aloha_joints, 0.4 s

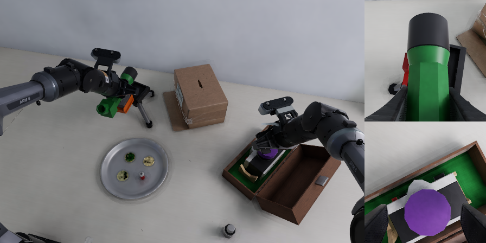R joints 0 106 -74 15 45 -34, 414 -210 116, 31 21 -93, 54 -84 -1, 72. L joints -9 104 -72 6 26 -11, 468 251 152, 62 -2 -79, -2 -100 0, 36. Camera 1 -67 688, 58 15 -80, 25 -97 0
[-0.158, 1.812, -1.250, 0.104, 0.459, -0.190, 0.36, -0.003, 1.848, -1.297, 0.255, 0.785, -0.594, 0.72]

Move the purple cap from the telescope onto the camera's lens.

[-0.163, 1.821, -1.265, 0.094, 0.463, -0.186, 0.00, -0.012, 1.819, -1.310, 0.230, 0.824, -0.566, 0.72]
